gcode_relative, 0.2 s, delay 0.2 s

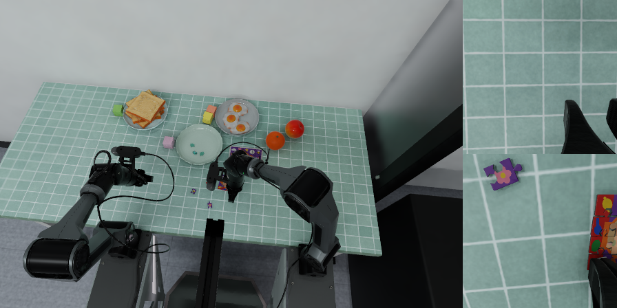R 211 -31 16, 0 1 -100, 99 -10 0, 0. L 194 300 81, 34 0 -94, -1 -100 0, 27. Camera -153 -37 979, 46 3 -89, 9 -100 2

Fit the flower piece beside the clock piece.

T1 G91 G1 X1.8 Y-0.6 Z2.2 A0.1 B-0.1 C0.0 S0.0
T2 G91 G1 X0.0 Y0.0 Z0.0 A0.0 B0.0 C0.0 S28.2
